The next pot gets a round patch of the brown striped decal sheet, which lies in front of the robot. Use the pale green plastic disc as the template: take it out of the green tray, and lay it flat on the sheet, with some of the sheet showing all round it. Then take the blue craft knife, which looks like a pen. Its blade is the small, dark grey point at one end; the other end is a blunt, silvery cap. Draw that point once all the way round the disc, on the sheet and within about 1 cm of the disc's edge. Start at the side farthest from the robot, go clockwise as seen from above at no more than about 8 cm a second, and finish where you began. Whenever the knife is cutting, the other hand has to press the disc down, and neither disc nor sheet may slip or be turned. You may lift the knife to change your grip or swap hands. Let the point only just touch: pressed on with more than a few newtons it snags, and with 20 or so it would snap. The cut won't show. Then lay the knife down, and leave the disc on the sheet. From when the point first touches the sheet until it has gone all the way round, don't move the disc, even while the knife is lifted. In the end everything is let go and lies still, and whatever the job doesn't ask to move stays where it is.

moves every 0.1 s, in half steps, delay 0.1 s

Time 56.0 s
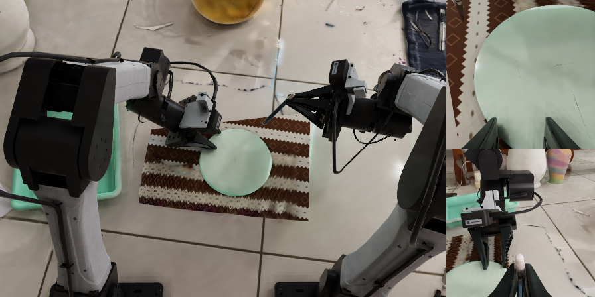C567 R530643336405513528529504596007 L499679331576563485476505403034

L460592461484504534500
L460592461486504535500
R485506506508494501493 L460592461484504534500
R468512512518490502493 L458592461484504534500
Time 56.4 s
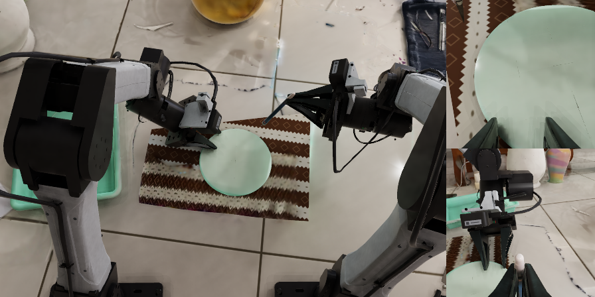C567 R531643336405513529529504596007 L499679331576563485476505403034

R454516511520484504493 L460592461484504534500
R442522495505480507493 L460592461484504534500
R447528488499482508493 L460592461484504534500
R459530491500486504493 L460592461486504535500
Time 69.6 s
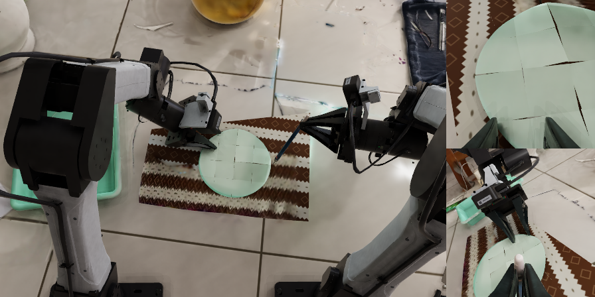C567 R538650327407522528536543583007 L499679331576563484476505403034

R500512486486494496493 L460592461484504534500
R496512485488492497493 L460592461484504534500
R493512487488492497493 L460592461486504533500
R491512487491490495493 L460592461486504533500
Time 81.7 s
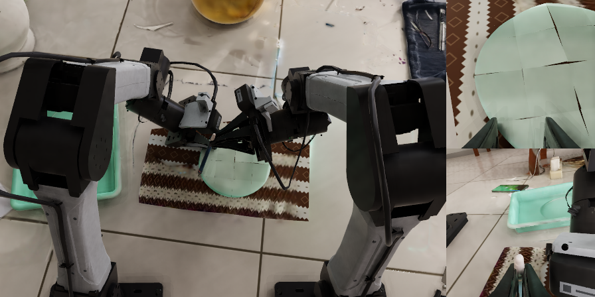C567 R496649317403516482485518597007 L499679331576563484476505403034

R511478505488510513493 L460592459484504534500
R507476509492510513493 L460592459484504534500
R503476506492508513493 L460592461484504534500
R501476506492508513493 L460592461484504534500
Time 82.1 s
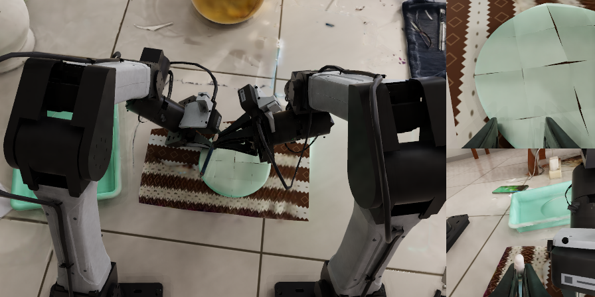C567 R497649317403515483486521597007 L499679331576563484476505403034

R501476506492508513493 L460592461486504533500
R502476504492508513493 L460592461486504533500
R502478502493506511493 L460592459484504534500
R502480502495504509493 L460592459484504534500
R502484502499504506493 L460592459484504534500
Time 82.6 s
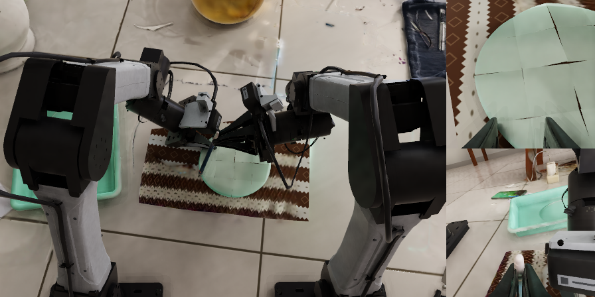C567 R497648318402511485488524596007 L499679331576563484476505403034

R500490504506502505493 L460592459484504534500
R500494500 L460592461484504534500
R500494496 L460592459484504534500
R500496496 L460592461486504533500
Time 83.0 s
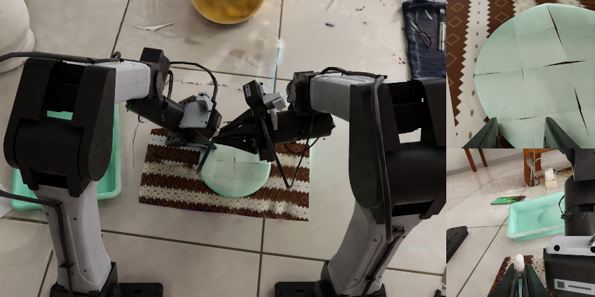C567 R497647318401509486488523597007 L499679331576563484476505403034

L460592461484504532500
L460592459484504534500
L460592461484504534500
L460592461484504534500
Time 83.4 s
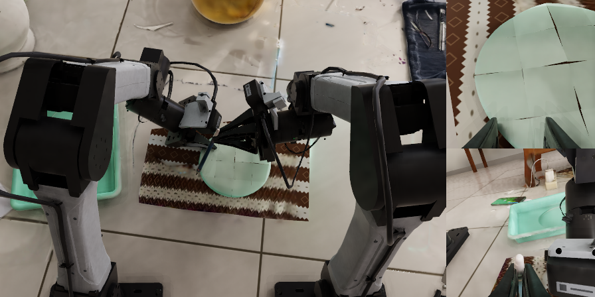C567 R497646318401509486488523597007 L499679331576563484476505403034

L460592461486504535500
L471564471489504523500
L480538480492502513500
L485524486497502510500
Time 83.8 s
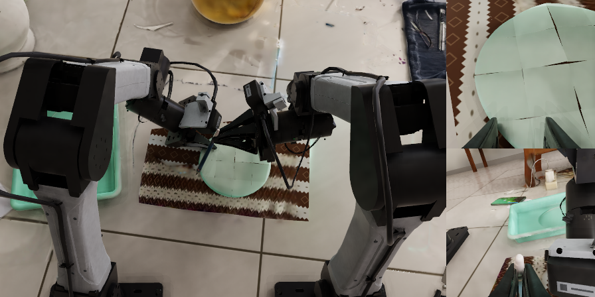C567 R497646318401509486488522597007 L499679331576563484476505403034

L496498496502502500500
L507472505505502491500
L511462509508500487500
L522438521511500475500
L531420526514500467500
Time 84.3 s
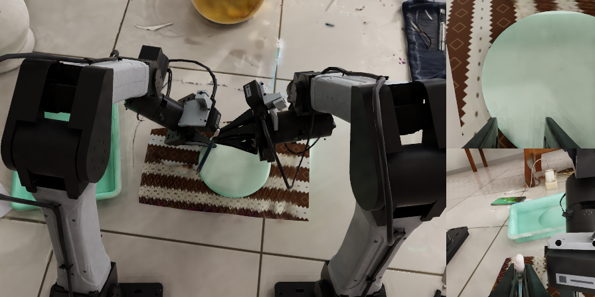C567 R497646318401509486488522597007 L499677332578561485476507403034

L531422524512500467500
R516496498487502490493 L511448489498492484500
R533492494474506485493 L490474461482486500500
R542490503480510484493 L476494443475472503500
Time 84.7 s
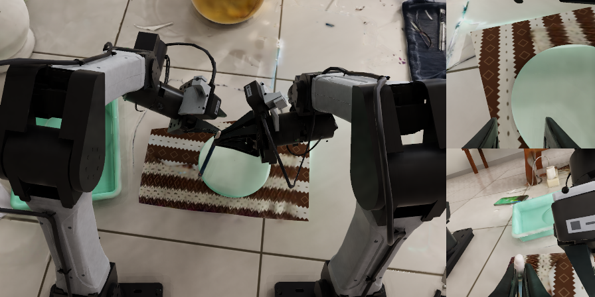C567 R498646316401510486490531594007 L501666334584554490479515403034

R541488513491510487493 L468510442475462505500
R535488512491508489493 L468516446476454501500
R531492514493508491493 L470514448476450495500
R528494517499506494493 L474512445475448491500
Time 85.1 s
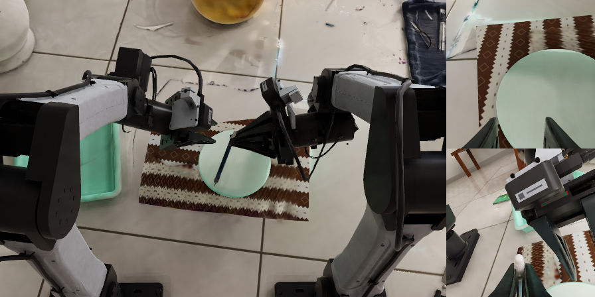C567 R506645317402515491499542591007 L496664328585553508499515401034

R526492519499508494493 L477514439473448487500
R524492523504506496493 L488520432471448489500
R522494523506506497493 L496530427467446490500
R515494524510506499493 L508540426462446496500
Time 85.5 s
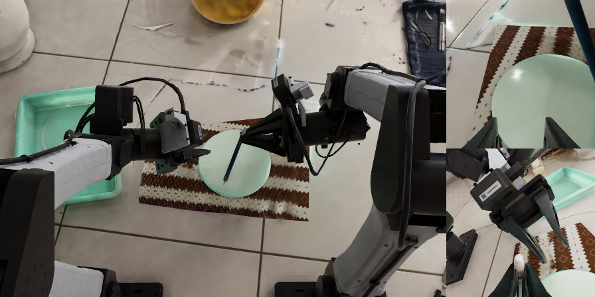C567 R509644318402517495503545589007 L494663322584547527522517404034

R509496523514504500493 L516548431460444497500
R501496524520502502493 L519550444464442502500
R495494526522500503493 L515552455467438506500
R487492527526500505493 L512546467473434507500
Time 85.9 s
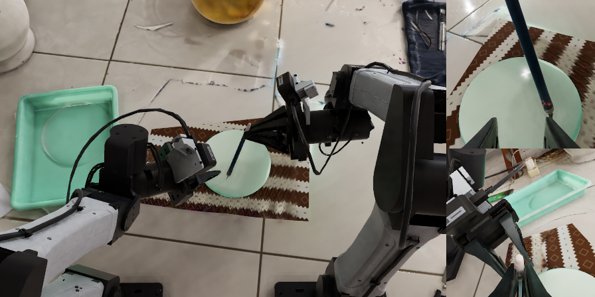C567 R511644320402517497505540591007 L499665311578548541542508410034

R481490528527498509493 L506540479481430510500
R476486519521496510493 L495534487485426506500
R468488512517494512493 L486528496489424505500
R465492506515492510493 L475526503492422501500
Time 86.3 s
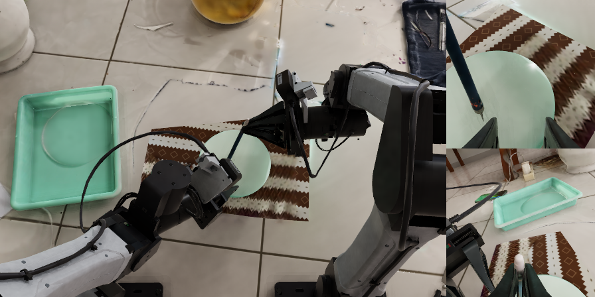C567 R510645323401516499504528596007 L506668305565554553561504421034

R466494500507492509493 L471522507494424499500
R467498490499490508493 L471524511494424499500
R468502484493490507493 L474520513496426498500
R468506482491490505493 L482510520500430496500
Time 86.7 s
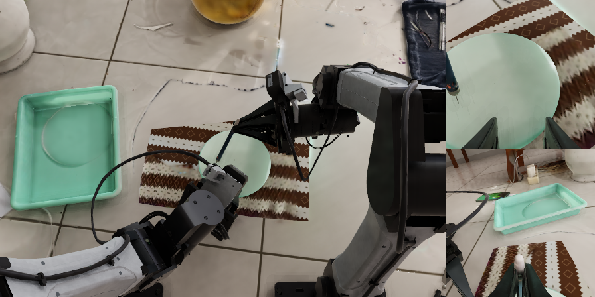C567 R505644322401514495499522597007 L505671304546558567582502442034

R470510482489490505493 L484508520505436494500
R474512483487492505493 L484506518507446495500
R478512485488492503493 L484508514506456497500
R481516486486494502493 L486508513506464499500
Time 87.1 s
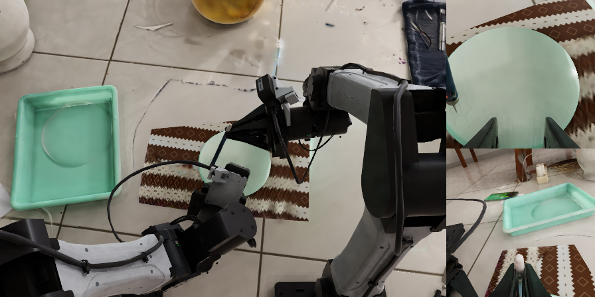C567 R502644319401514491494524597007 L505672306527558577594502465034

R481516486486494502493 L491512511508468501500
R482518484486492500493 L493514507508470501500
R480518482484492500493 L493514505508472503500
R483518490490494501493 L491510505506478503500
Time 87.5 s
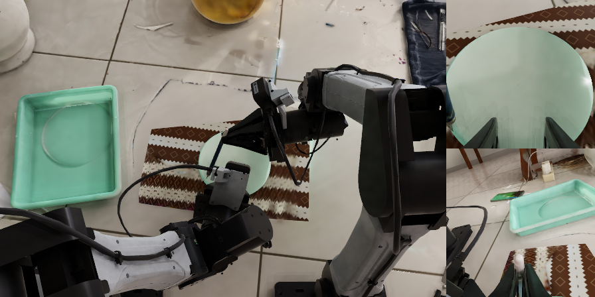C567 R500645317402514487492530595007 L505674307515558580598502480034

R489516495492496501493 L492504503506486501500
R490516497492498501493 L492504501506490501500
R490516497494498501493 L492506499506494503500
R490514497492498501493 L492506499506496505500
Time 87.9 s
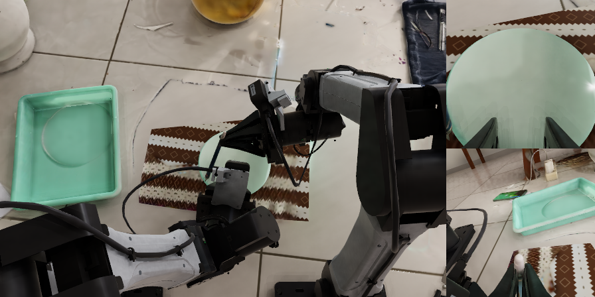C567 R500646316402514487491530595007 L504674308512557581599501485034

R490510497492496501493 L492508499505496507500
R492510499494498501493 L494506499504496504500
R496506504 L496502500
R497496506
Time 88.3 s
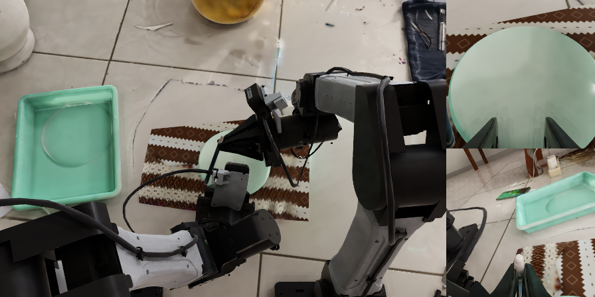C567 R499648315402513485490534594007 L504675308510556582599503486034

R500496504
R500496504
R500496502
hold
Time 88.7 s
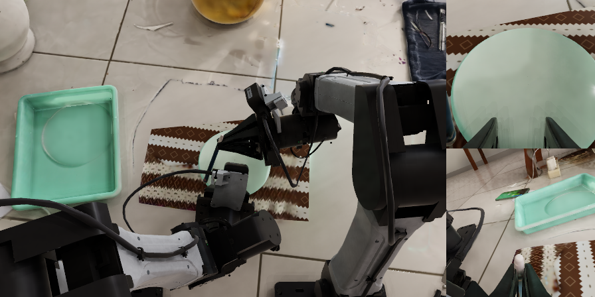C567 R499647316402513485490533594007 L503675308509555583599503487034

hold
hold
hold
hold
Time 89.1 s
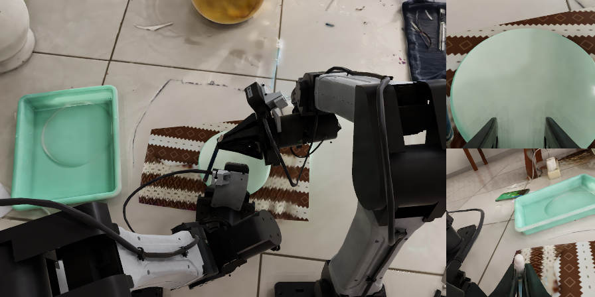C567 R499647316402513485490533594007 L504675308509555583599503487034

hold
R498502502504498498493 L504508496
R494504501506496499493 L511516493498502500500
R492508499508496499493 L511518495
R492512499510496497493 L506514499
R494512497508496497493 L504510500
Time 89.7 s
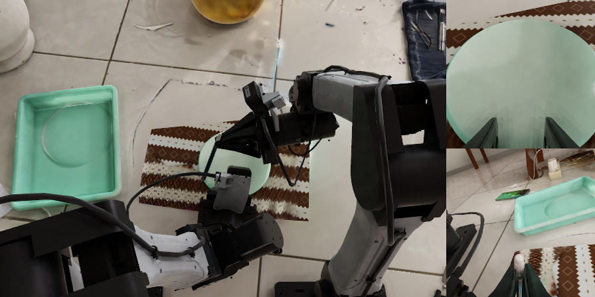C567 R498647317402513484488527595007 L505677307509556582599504486034

R495512493505496494493 L502510500
R497512492503496494493 L497522492494504503500
R501510492499496494493 L490532483487506507500
R503510492 L492526483489506505500
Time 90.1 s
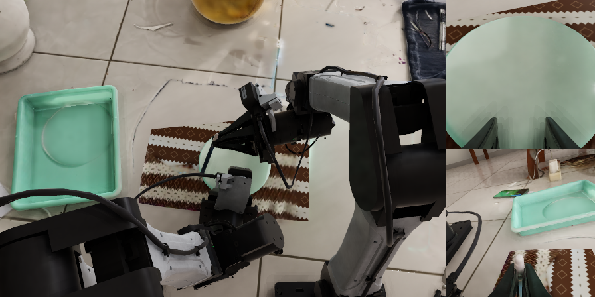C567 R497648317402513483487525596007 L505679307509556582599504486034

R502510496 L488534479485508508500
R502510498 L487542472481510510500
R502508498 L485546470479512512500
R500506500 L485546470479512512500
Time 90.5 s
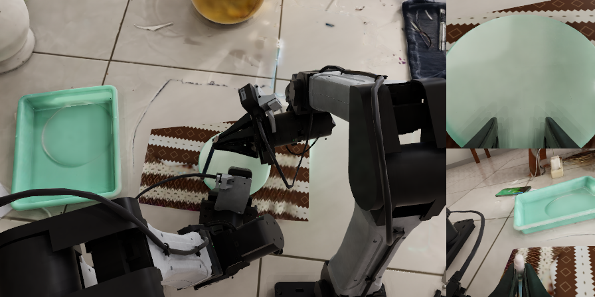C567 R497648316403515482486527595007 L505679307509556582599504486034

L484550468477512511500
L482556466474514513500
L480560461472516515500
L479564459470516517500
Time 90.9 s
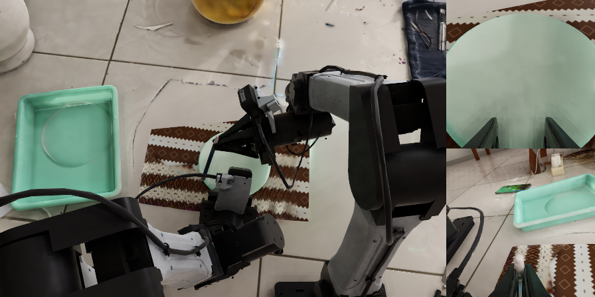C567 R497649316403516482486526596007 L505679307509557582599504486034

L477568455468518516500
L479568455468518516500
L477568455468518516500
L477568455468518516500
L479568455468518516500
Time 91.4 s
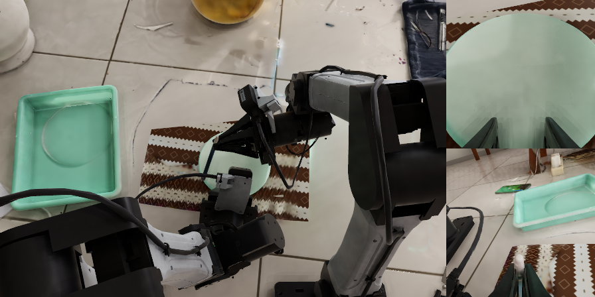C567 R497649316403516482486526596007 L505679307509557582599504486034

L477568455468518516500
L477568455468518516500
L477568455468518516500
L479568455468518516500
R496506496504498498493 L475570455468518516500
R493512491507494495493 L473572455468516518500
R493512489503494494493 L469576452465516520500
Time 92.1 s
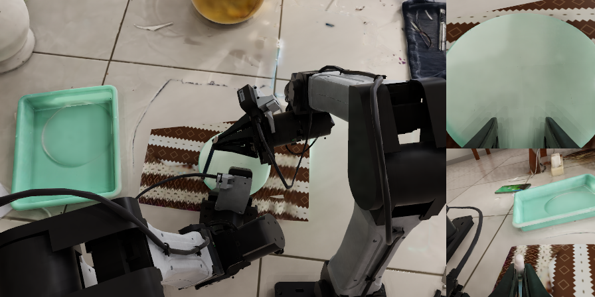C567 R497649316403516482486524596007 L505679307509557582599505486034

R497512490501494494493 L467578452465516520500
R498506496506498499493 L467576452465518520500
R496500504510500503493 L467576452465518520500
R495498506511500505493 L467576452465518520500
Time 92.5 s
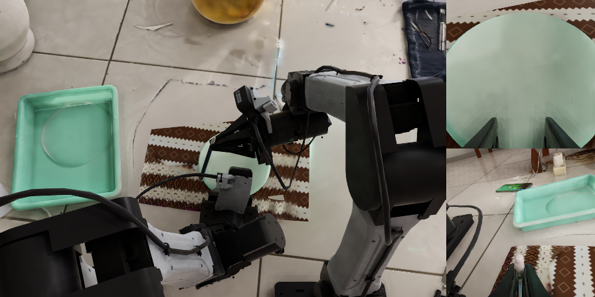C567 R495649317403516481485522596007 L505679307508557582599505487034

R497500506513500506493 L467576452465518520500
R499500506516500504493 L467576452465518520500
R501500508518500504493 L467576452465518520500
R503500508516502504493 L467576452465518520500
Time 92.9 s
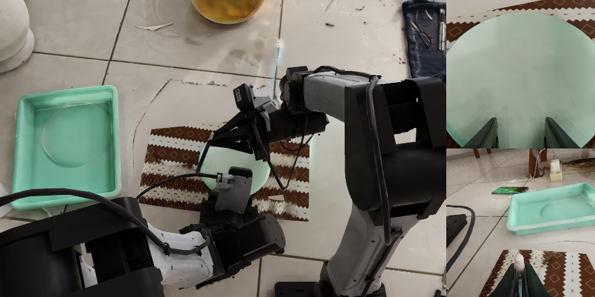C567 R495649318403514482484516597007 L505679307508557582599505487034

R505500513518502504493 L467576452465518520500
R509500513516504504493 L467576452465518520500
R511502513514504502493 L467576452465518520500
R513502514514504502493 L467576452465518520500
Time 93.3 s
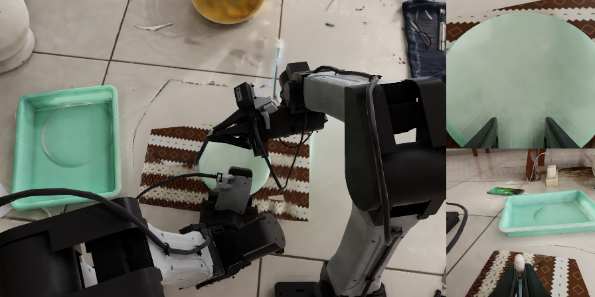C567 R494649320402513483484507598007 L505679307508557582599505487034

R513502514514504502493 L467576452465518520500
R514502516516506502493 L467576452465518520500
R518502520516506502493 L467576452465518520500
R520504516510508499493 L467576452465518520500
